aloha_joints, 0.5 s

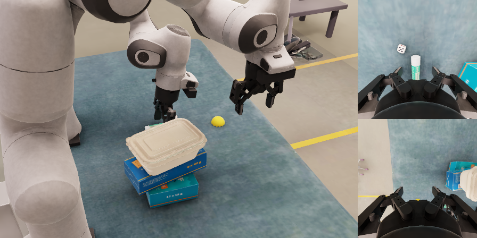R joints 7 11 15 -120 -4 131 64, 532 -40 190, 0 0 -100, -100 -8 0, 85. L joints 24 9 -35 -160 5 157 -62, 321 164 22, -18 -3 -98, 3 -100 3, 85. Camera 91 -769 783, 24 76 -61, 96 -29 1
[0.425, 0.165, -0.609, -2.785, 0.084, 2.746, -1.075, 1.00, 0.118, 0.188, 0.261, -2.102, -0.063, 2.286, 1.126, 1.00]

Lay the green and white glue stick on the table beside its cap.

[0.434, 0.120, -0.613, -2.805, 0.081, 2.732, -1.064, 0.33, 0.118, 0.188, 0.261, -2.102, -0.063, 2.286, 1.126, 1.00]
